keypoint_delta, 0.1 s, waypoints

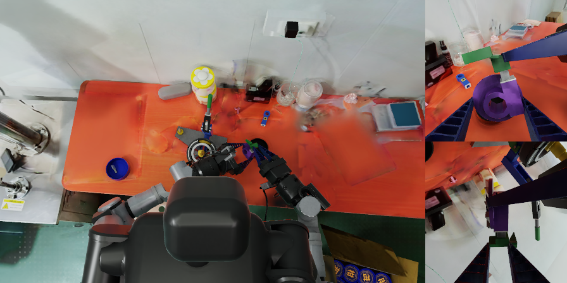R 169 1043 312, -56 24 79, -78 -47 -41, 26. L 137 1095 314, 86 23 46, 47 1 -88, 65. Camera 1244, 0 95 31, 100 0 0

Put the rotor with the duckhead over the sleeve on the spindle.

R499504498479488489519512510 L501500500480499536518500464
